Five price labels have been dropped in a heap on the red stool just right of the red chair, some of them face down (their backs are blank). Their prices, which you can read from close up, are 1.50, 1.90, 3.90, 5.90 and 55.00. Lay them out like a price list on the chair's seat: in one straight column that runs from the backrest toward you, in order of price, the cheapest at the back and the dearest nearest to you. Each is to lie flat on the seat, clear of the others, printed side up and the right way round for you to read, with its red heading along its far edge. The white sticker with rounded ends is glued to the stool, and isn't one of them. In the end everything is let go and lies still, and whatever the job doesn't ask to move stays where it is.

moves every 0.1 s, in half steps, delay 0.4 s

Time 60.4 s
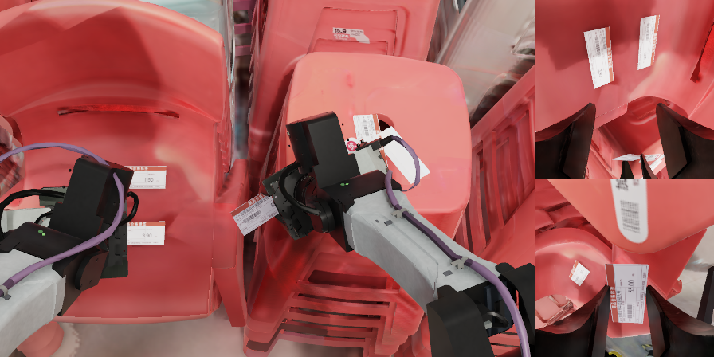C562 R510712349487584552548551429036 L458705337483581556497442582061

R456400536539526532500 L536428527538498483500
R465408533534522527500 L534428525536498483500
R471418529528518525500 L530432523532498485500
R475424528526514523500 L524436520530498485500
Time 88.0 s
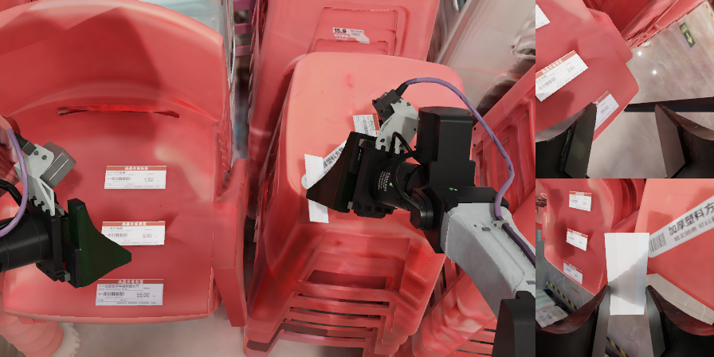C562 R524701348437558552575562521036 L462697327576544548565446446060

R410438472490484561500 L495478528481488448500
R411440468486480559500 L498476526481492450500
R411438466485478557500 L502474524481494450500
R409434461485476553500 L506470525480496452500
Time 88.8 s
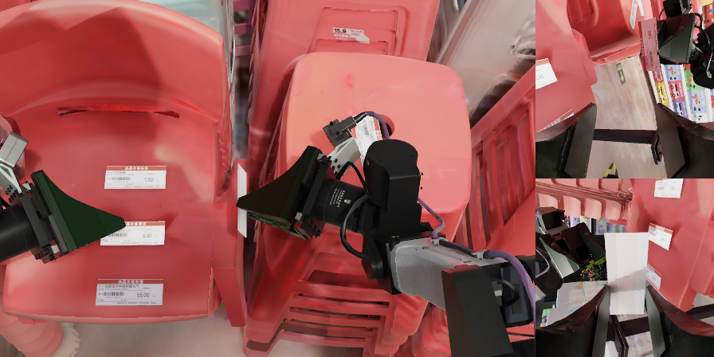C562 R499697341412526541533594510036 L461695333581521555538410478060

R452442475493484528500 L515486509490504477500
R456444478496484524500 L515490507492504479500
R465440485502488520500 L516494505496504484500
R478438494506492517500 L518496506495504486500
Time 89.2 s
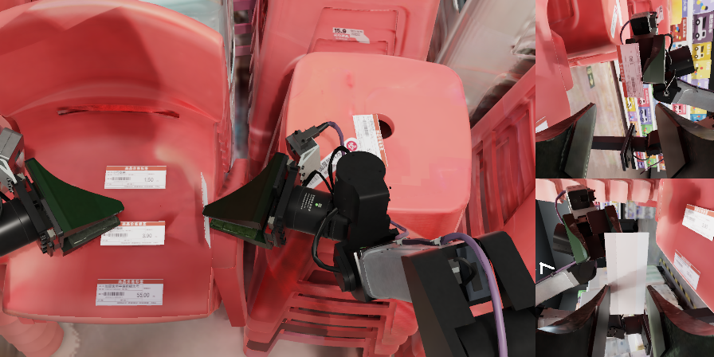C562 R488695336406516530517599501036 L462691336582512555522403489060

R486444497509494513500 L520496506495504486500
R492450499511496511500 L520496506495504486500
R492454497511496509500 L519500510493504485500
R492456497509496509500 L517498512493502485500
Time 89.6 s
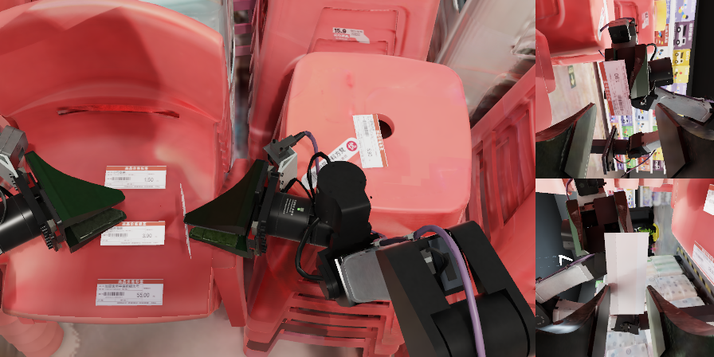C562 R483695333404511524510599494036 L463689337583507555512401495060

R492456497509496509500 L517498514495502487500
R494460497509496507500 L511496513499500492500
R496466498510496505500 L507498515503498494500
R498474498506498505500 L503500514506498499500
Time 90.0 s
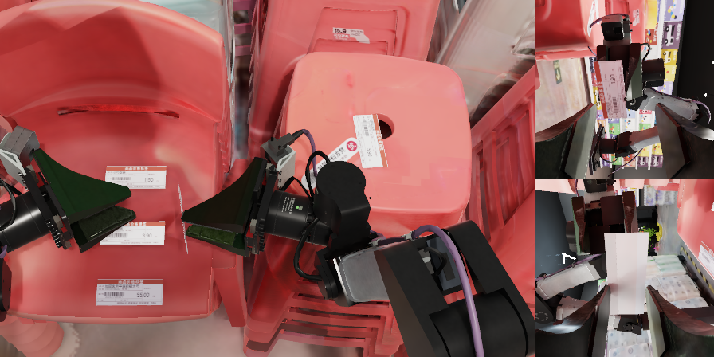C562 R482693333403509524508600494036 L466688337585504553504400501060

R500478498 L501504514508498499500
R500482500 L501506514508498501500
R500486500 L501506514508498501500
R500488500 L501502512506498501500
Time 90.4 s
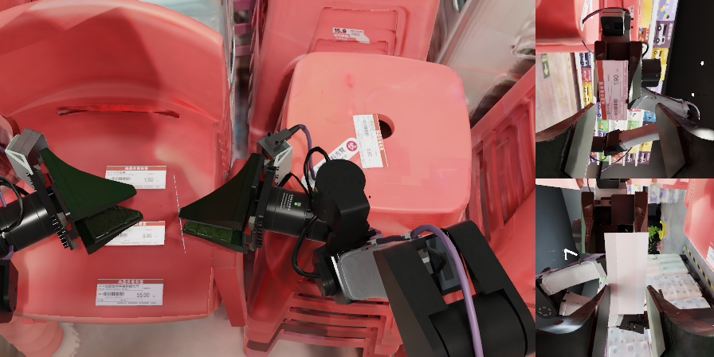C562 R481691333403506522506600497036 L468687337586503551500400506060

R500492500 L499496512508498501500
L499494508506498501500
L499498506
hold
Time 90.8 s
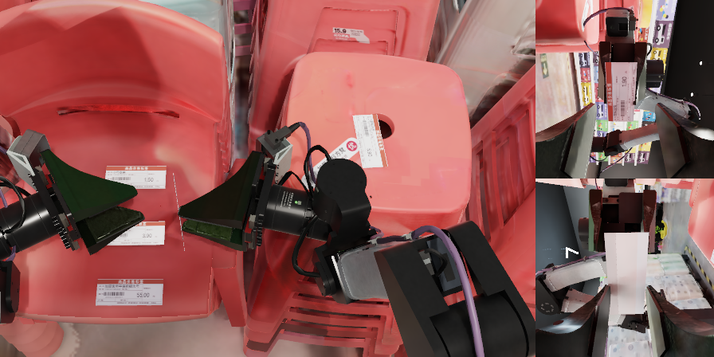C562 R481689333403505522504600498036 L468688337586502551499400506060

hold
hold
hold
L520504504498498502500
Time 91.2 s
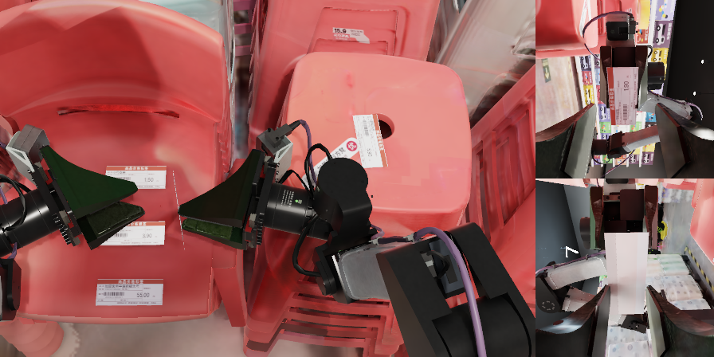C562 R481688333403504522504600498036 L468687339585501552500400502060

L538506506498496502500
L543508508498494504500
L537508510498494504500
L525508510498492504500
L519508510498494502500
L513506507
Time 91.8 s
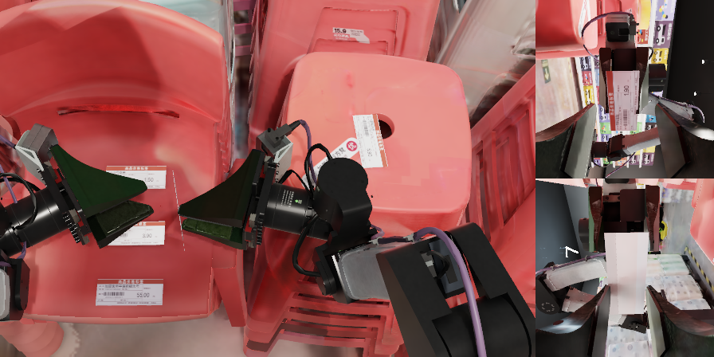C562 R481688333403504522504600498036 L472687339585501552500400502060

L511506507
L511506507
L514506505
L516506505
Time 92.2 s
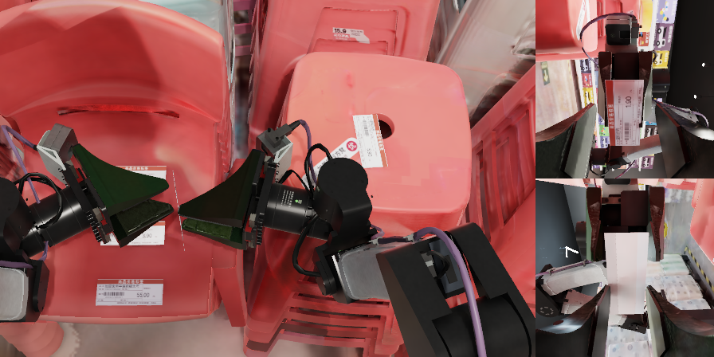C562 R481688333403504522504600498036 L477688340585501553500400503060

L512506505
L506506505
L500506504
L498508502498498504494
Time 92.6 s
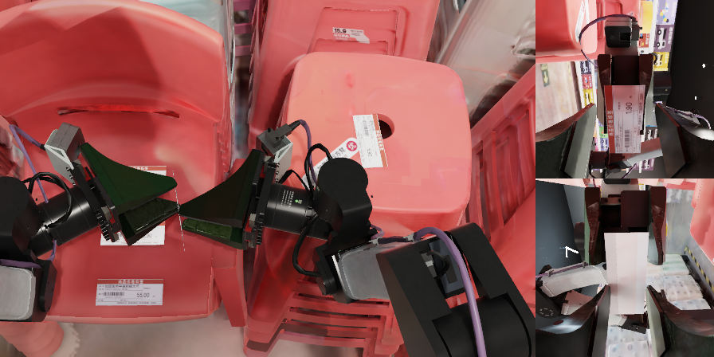C562 R481688333403504522504600498036 L480688341584501554500400503060

L498508502498500504494
L500506500498500502489
L500502500500500502489
L498500500502500502489
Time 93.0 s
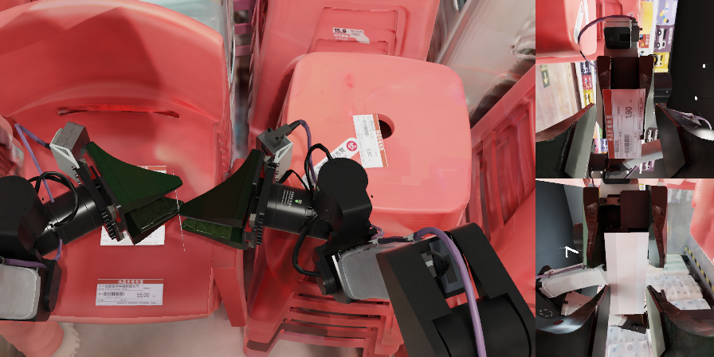C562 R481688333403504522504600498036 L481688341584501554500400503059

L500500500502500502489
L500498500502500500489
L498500498500500500489
L498502498500500500489
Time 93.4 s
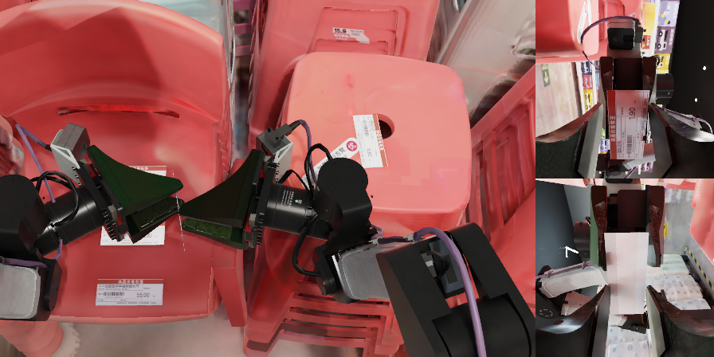C562 R481688333403504522504600498036 L481689341584503554500400504044

L498502498500500500494
L500502496500500500494
L500502496500500500494
L500500498500500500504
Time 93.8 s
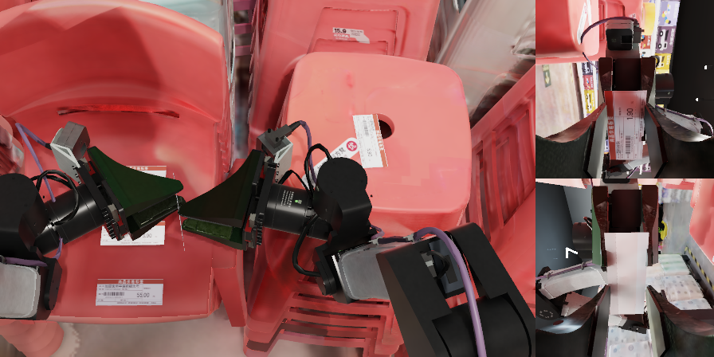C562 R481688333403505522504600498036 L481689342584502554501400503036

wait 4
R500500500502500500527
R500500500502500500527
R500500500500500500519
R500504500
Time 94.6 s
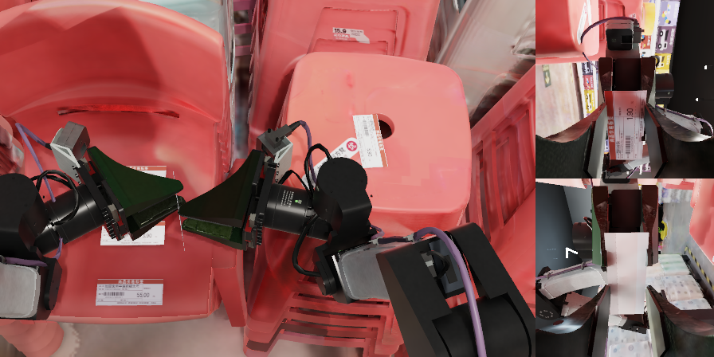C562 R481688333403505522504600498036 L481689342584502554501400503036

R500506500
R500504500
R514506503 L484498497
R530506505 L471498493
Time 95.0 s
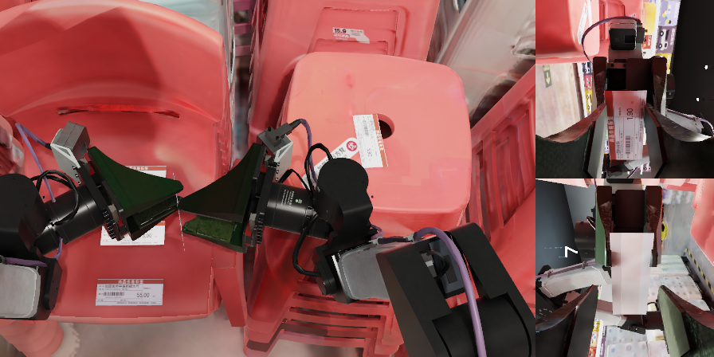C562 R481688333403504522504600500062 L481689342584503554501400503036

R545506510498500496500 L461500490502502502500
R559508516499502494500 L453498492505504507500
R563508518501504486500 L462500494515510515500
R559508518504506480500 L474504494520516522500
R554508519506508474500 L486502501527522531500
R552512523507508471500 L491498509535524537500
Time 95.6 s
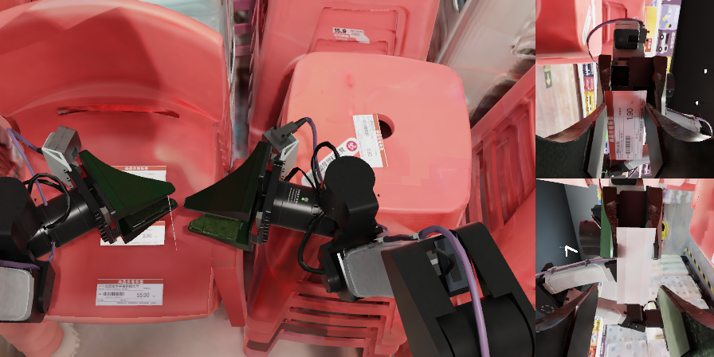C562 R484688334403504523504600500062 L477690342583504556501400504036

R550518525505510466500 L495496514536526542500
R552520525503510464500 L495502510536528544500
R552522525502512462500 L495506506532528543500
R554524527502514460500 L496508500530530543500
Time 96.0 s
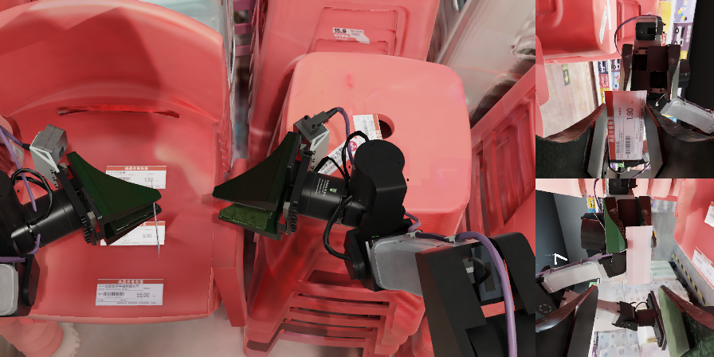C562 R493687338404510528512599503062 L473694342584510553513401498036

R556524525502514460500 L498506496528530543500
R556522521502514460500 L500500496528532541500
R556520519502514460500 L498496496528532541500
R559516518502512460500 L502496496528532543500
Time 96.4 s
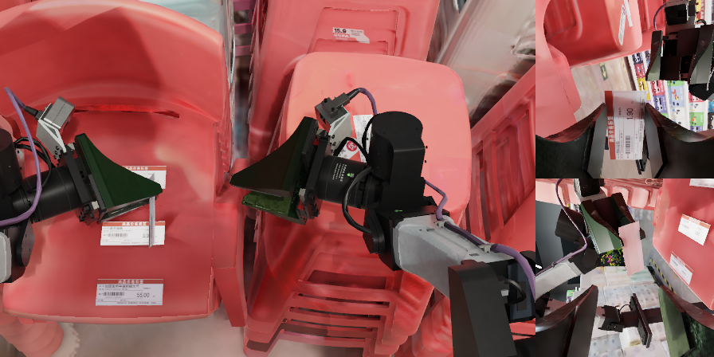C562 R499687343408522532526596508062 L472696345586520547533408479036

R559512518502512458500 L503498494526532543500
R559508516502512458500 L503502492524532542500
R559508514500510458500 L501504492522532542500
R559506512500510458500 L499508492520532542500
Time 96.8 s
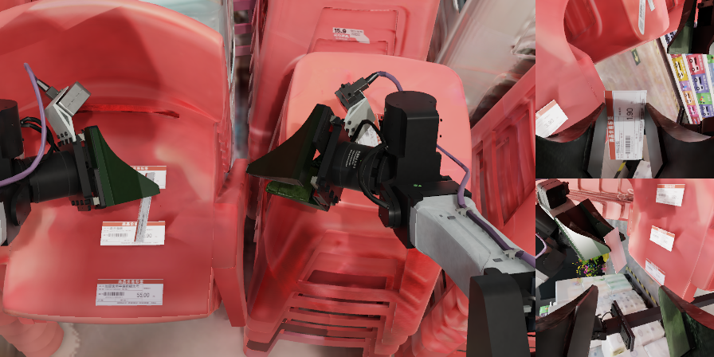C562 R506688348415536539543590509062 L471697347586532540548421461036

R561506512500510458500 L499512494518532542500
R563508510498510458500 L499518494516532542500
R564508508498508458500 L497524494512534541500
R564508508498508458500 L496524496512534539500
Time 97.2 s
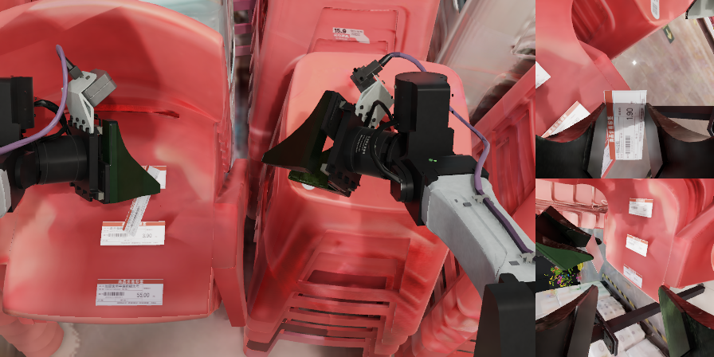C562 R511688352424547544556582510062 L471697348583544535556438445036

R564514508496506457500 L496524498512536539500
R564518508494506455500 L496524498512536539500
R565524510492506455500 L496524498512536539500
R567536512490506455500 L496528500512536539500
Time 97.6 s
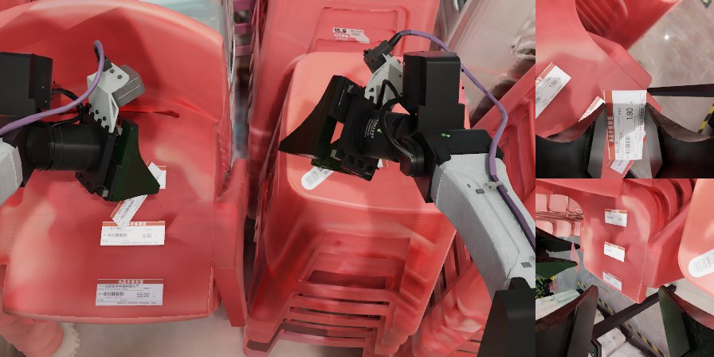C562 R517686356435558549570570510062 L471697349577557530558459430036

R567550512486506455500 L496532504513538537500
R567560512482506454500 L495536508513538537500
R567560512482506454500 L495542510513540537500
R565558514484504454500 L495544512513540537500
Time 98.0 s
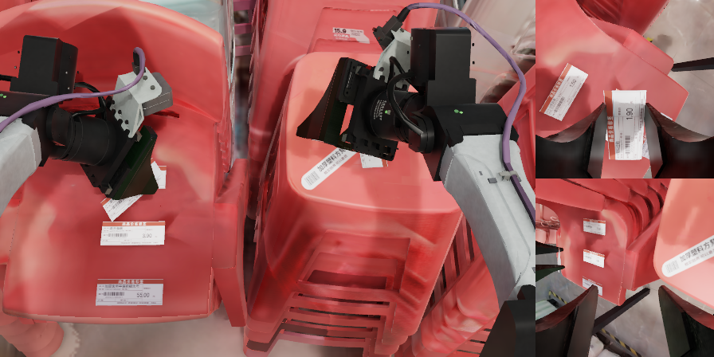C562 R525681360449567555583554512062 L471700351567571524550481416036

R565562516484504454500 L494552518513540537500
R567564518484502454500 L494558522513540537500
R566572520484502454500 L494568522509538533500
R564576520484502456500 L494572520505536531500
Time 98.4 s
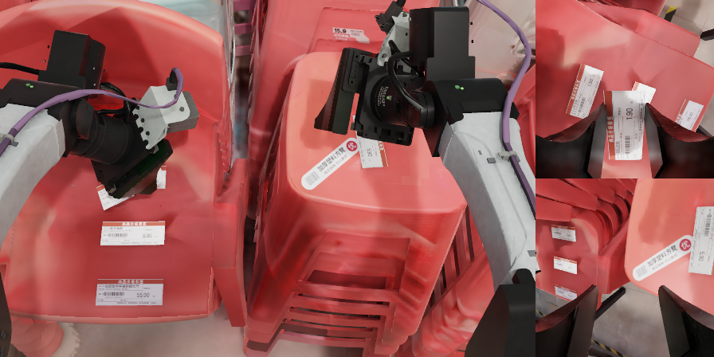C562 R531683365463575556592538510062 L470705353556580521536499407036

R553566511483502464500 L495554514502526520500
R546564506483500470500 L497546508499518514500
R540560504485500472500 L500538504497514510500
R538562504484500474500 L502540502495510508500
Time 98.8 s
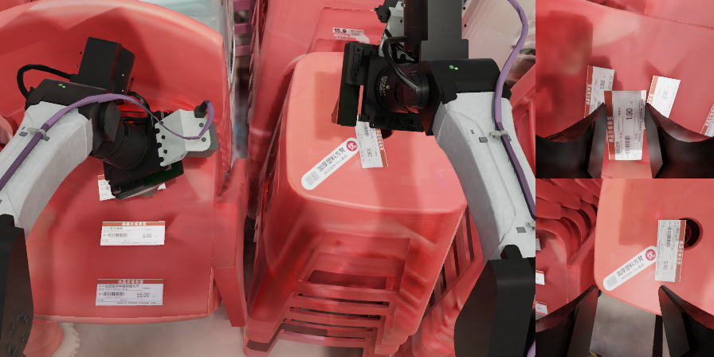C562 R538688371478580556597520509062 L469714356545588517517510402036

R534560499484500478500 L506538501493508505500
R526558496484500482500 L508532499492506501500
R523554492483500484500 L508526501492504501500
R521554492483500486500 L508522501494504499500
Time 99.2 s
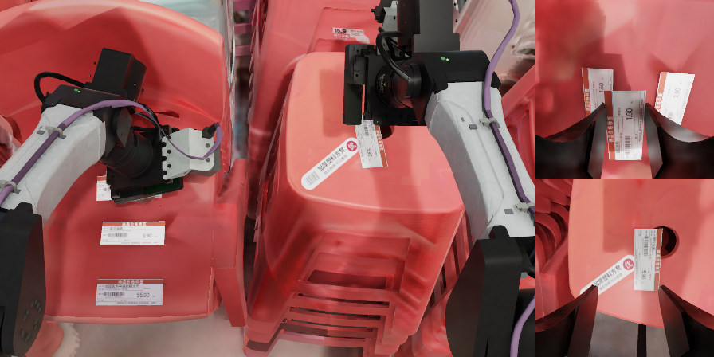C562 R543692374488583555599509509062 L468721356538591513507511401036

R519554490483500486500 L508522499492502499500
R519556490481500488500 L508524497492502499500
R519556490481500488500 L507528495492502499500
R517550488483500488500 L508522497492502499500
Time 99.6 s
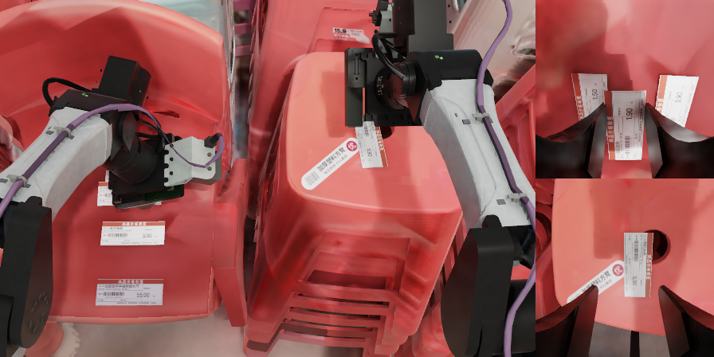C562 R545696376492584553600504509062 L467726356537592510505509401036

R516544483483500490500 L508516497494502499500
R516540481485500491500 L508512497494502499500
R514538481485500491500 L508510499
R514540483485500491500 L508510499
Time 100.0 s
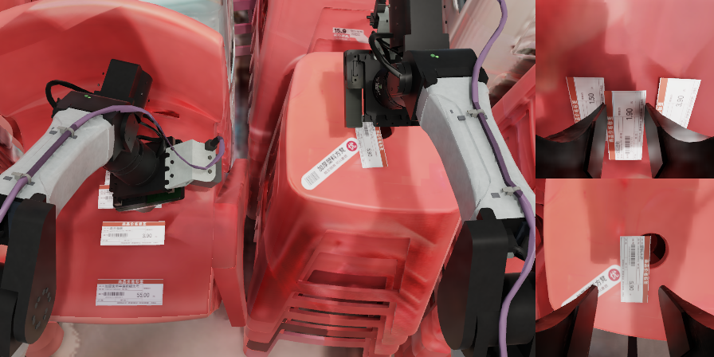C562 R545699377493585552600503509062 L467728356536593509505508400036

R514540483485500491500 L508510499
R511536485487500493500 L508508499
R509524487490500495500 L506504497
R505508492 L505500494
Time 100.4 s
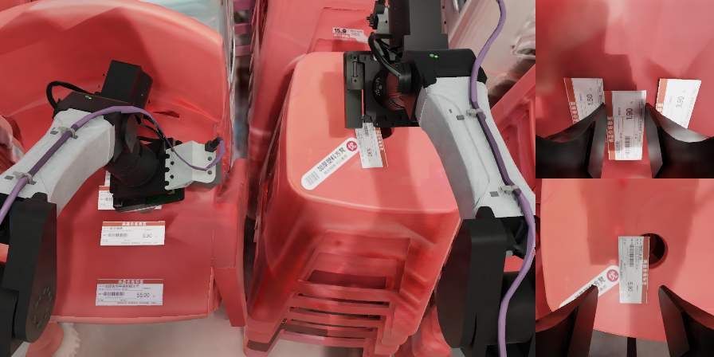C562 R546699377494585552600502508062 L467729356536593508504507400036

L501500492
L501500492
L501500492
L502500496
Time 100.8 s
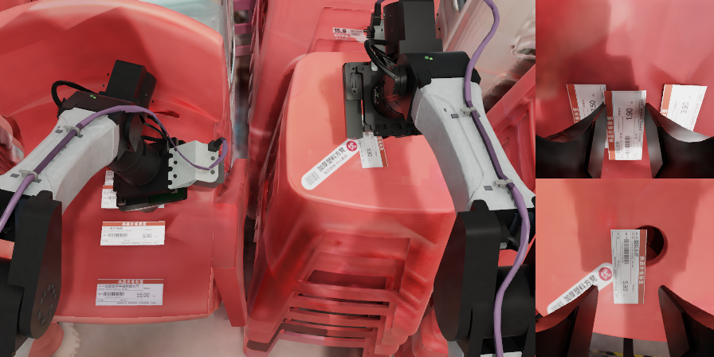C562 R547704375497589546600499509062 L468730357536593508504507400036

hold
hold
hold
R498510498498498500500 L505498492
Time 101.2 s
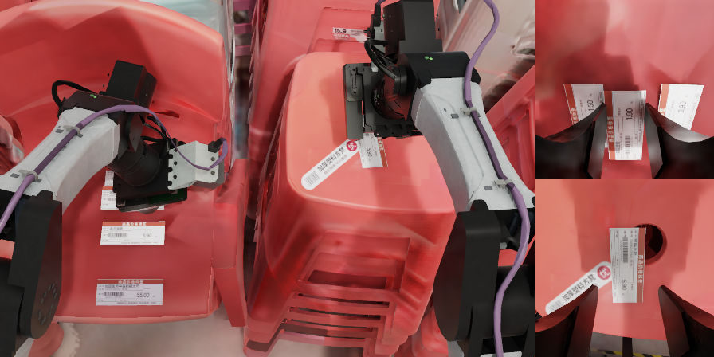C562 R547704375497589546600498509062 L468730356536593507504506400036

R499522494496498500500 L505496486
R499524494 L505496486500500502500
R499532492492498499500 L503496488
R499538494492498501500 L499496490
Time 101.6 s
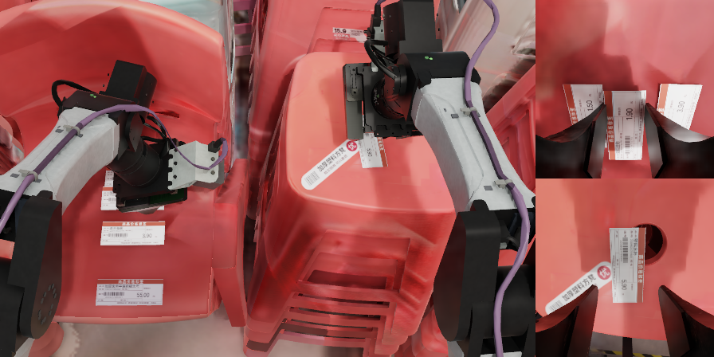C562 R547704375497589546600498509062 L468730356536593507504506400036

R499542494492498501500 L495496491
R499538494492498501500 L495496491
R499536494492498501500 L495496491
R499536494492498501500 L494494495
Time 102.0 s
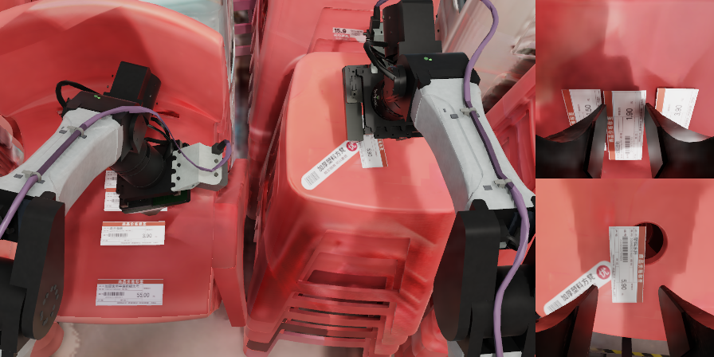C562 R547705374497589545600498509062 L469730355536593506502506400036

R499538494492498501500 L496488502
R499532494494500501500 L498488504
R498524496 L498488504
R498518496 L497488506
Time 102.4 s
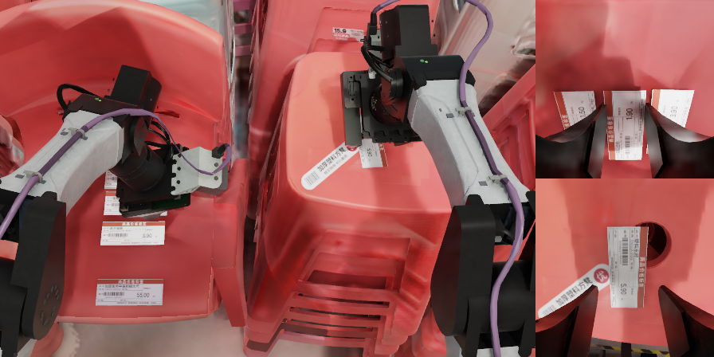C562 R548709374498590543600498510062 L469731354536593504502504400036

R498518496496500502494 L499488508
R498518496496500502494 L499490510
R498518496496500502489 L499494508
R498516496496500502489 L499498506
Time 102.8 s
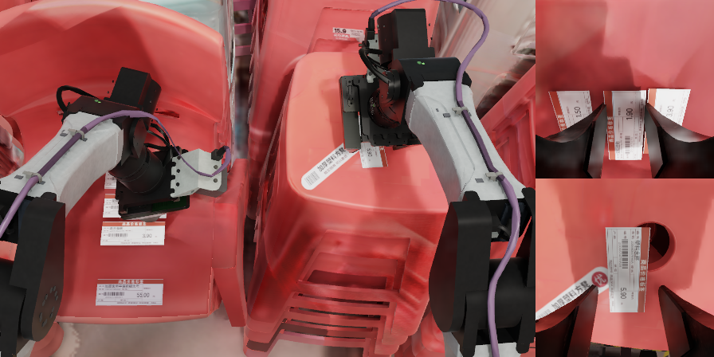C562 R548711373498591541600498510062 L469731353536593504502503400036

R496514496498500502489 L500498504
R496514496498500502489 L500498504
R496514496498500502489
R499514494496500502489
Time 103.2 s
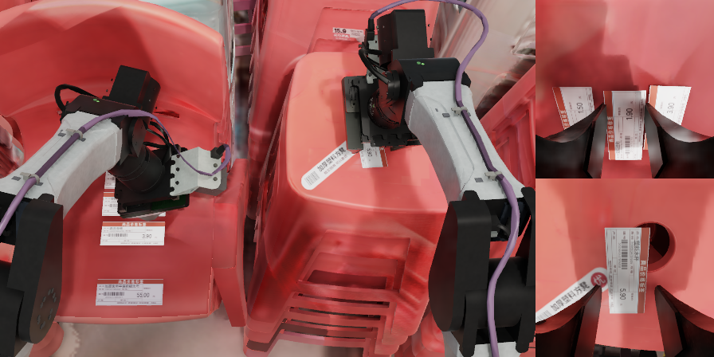C562 R548711373498591541600498510051 L469730353535593505503504400036

R497514494496500502489
R497514492496500502489
R497514492496500502494
R497514492496500502494
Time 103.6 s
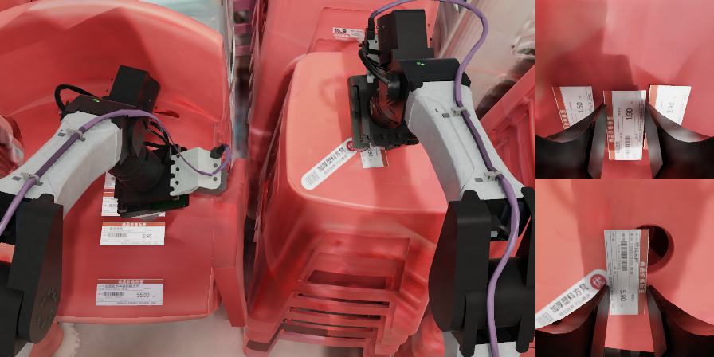C562 R548711374498591541599497510037 L469730353535593505503504400036

R497514492496500502494
R497514492496500502504
R497514492
R497514492
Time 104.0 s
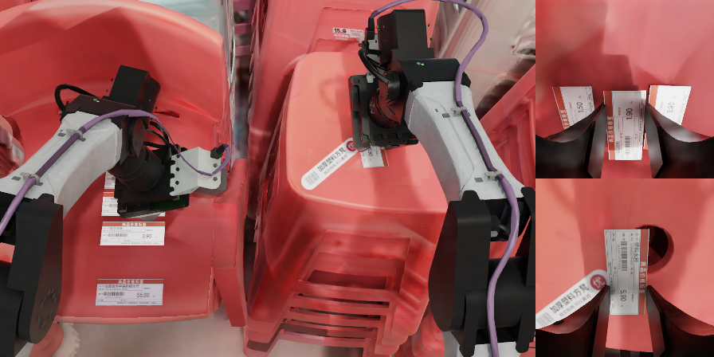C562 R548711374498591542599497510036 L469730353535593505503504400036

R497514492
R497514492
R497514492
R497514492
R497514492
R497514492
R497514492
R497496494500500502500 L500500500500500500514
R496478496504500502500 L500500500500500500511
R493456493508496503500 L502500500500500500508
R489434489512494503500 L502500500
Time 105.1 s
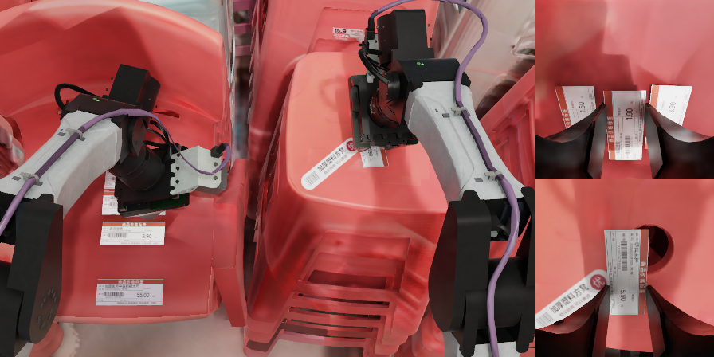C562 R548711374498591542599497510036 L469729354535593506503505400036

R474420475514488503500 L502484504504500498500
R461406462514482503500 L501468506508500497500
R444398455516474503500 L500446502511498495500
R434394452518468504500 L499428494513494495500
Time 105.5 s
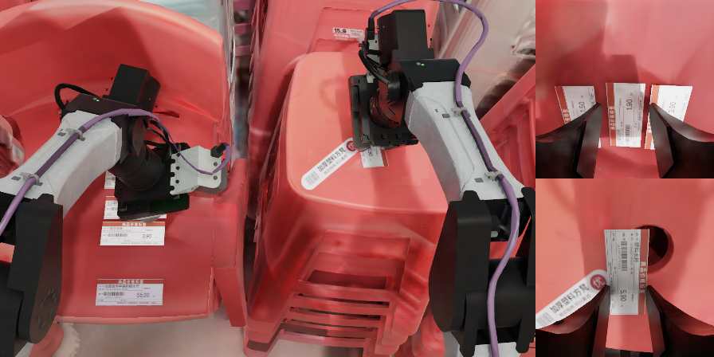C562 R548711374498591542599497510036 L469729354535593506503505400047

R436404452518468504500 L493428469507488493500
R440418456516468501500 L487440443499482492500
R453428467514474501500 L486462434493482493500
R456434472514474503500 L482472430489478491505
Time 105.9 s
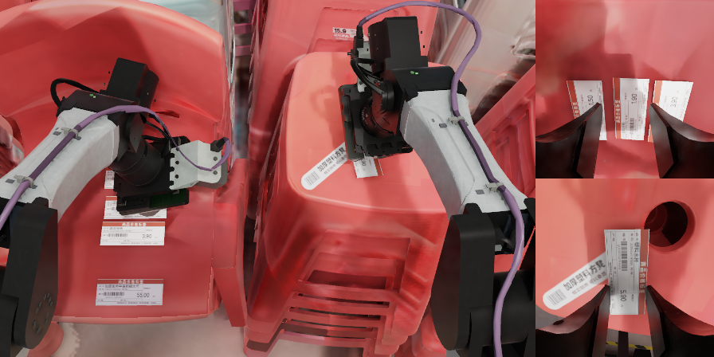C562 R543708367495591541599498517036 L469724355536593510503510401047

R456436472514474503500 L477476424487474491505
R455434470516474503500 L474476413483470488500
R448432471516472503500 L470472413483466486500
R446432473518472506500 L468472413483462484500
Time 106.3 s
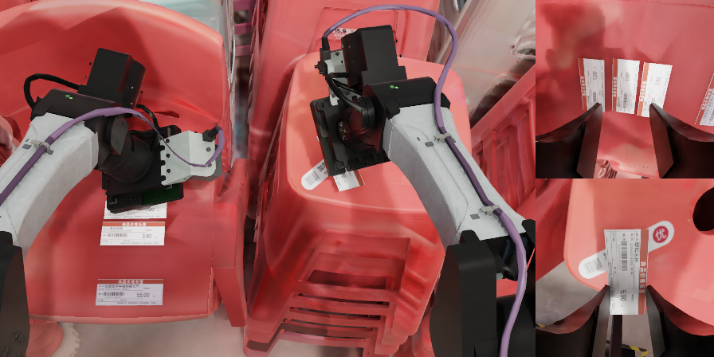C562 R534704360490591541595497531036 L468711350538591518510515402048

R450436477518474506500 L470482413481464484500
R448440475518472506500 L470488411478462482505
R444440479518470506500 L469492407476460480505
R449438485517474508500 L474500417476466482500
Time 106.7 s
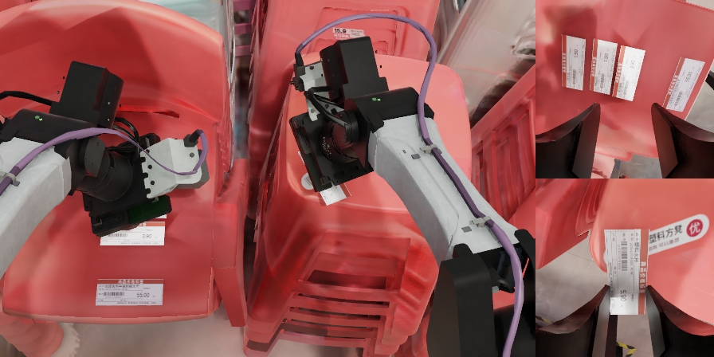C562 R528704355486591538591497542036 L464703340539590521524513404052

R443440485519472508500 L472502415476462482500
R440442480519470508500 L470504411474458479500
R432444478519466508500 L464506408472452477505
R424442479519464510500 L462504412472450475505
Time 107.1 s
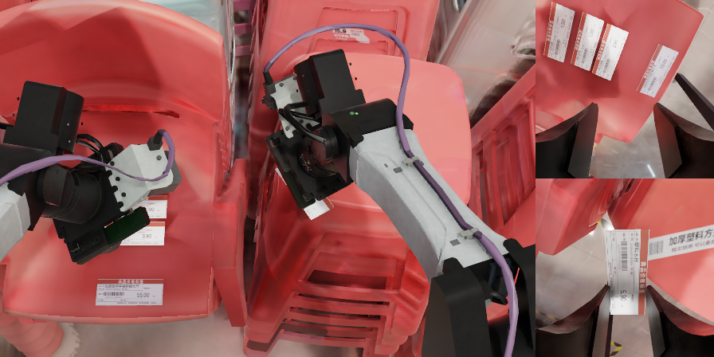C562 R521704349481592535585497553036 L459697330540588526542508410056

R425442481519464510500 L465506418472450475500
R427444481517462510500 L467510423470450473500
R427448483517462510500 L469510427470450473500
R425452483515462509500 L468510431471450471500
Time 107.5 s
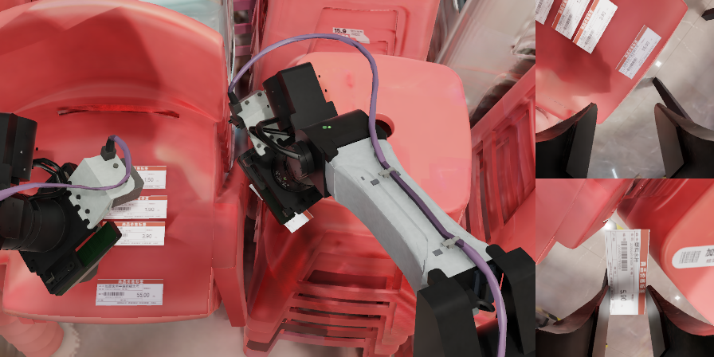C562 R513705344477592532576497564036 L452693320541586531561500420060

R423454487515462509500 L470506435471452471500
R421458489513462509500 L474504439471452471500
R420462495513462509500 L475500445473452469500
R420472495509464509500 L477496450473452469500
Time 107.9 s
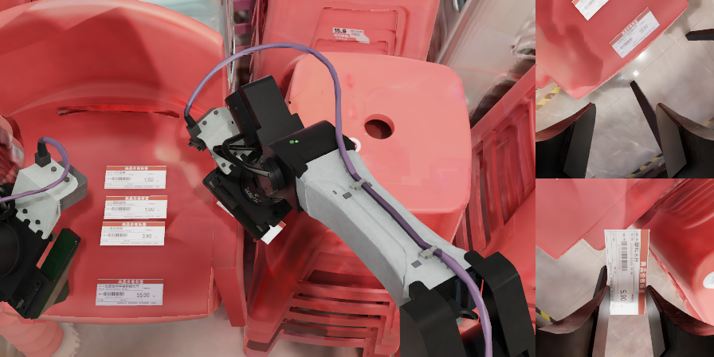C562 R504705340472592529566496575036 L445691313540585536577490437061

R423480491507464507500 L476490456475452470500
R423482491507462507500 L477484464475452470500
R423484491507462507500 L474474473479452470500
R425488491505462507500 L474466481481452470500
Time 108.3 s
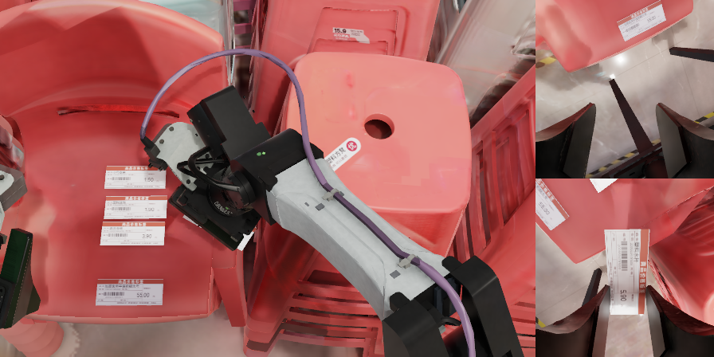C562 R492704335466591525549495587036 L436688307537583541590478464061

R424494493506462505500 L489480485484468474500
R424498495504460504500 L505494486486482477500
R426506497504460504500 L517508488486494481500
R428512499504462504500 L515510491488496483500
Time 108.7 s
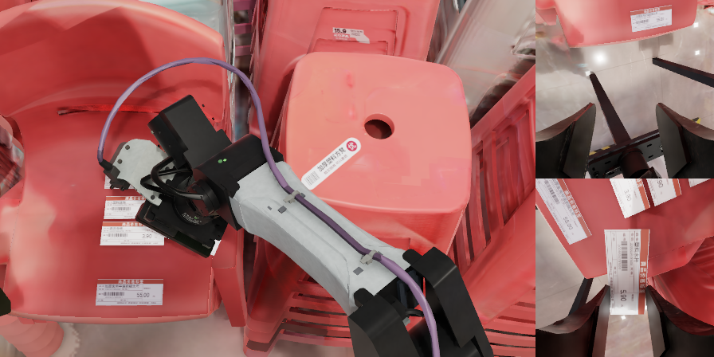C562 R482707334462590520534494594036 L428684303533583544594468490061

R436520500502464504500 L511510493489498485500
R442522501500468504500 L511510495491498485500
R458508500500476504500 L508506497493498489500
R470504497500482504500 L506502497497498494500
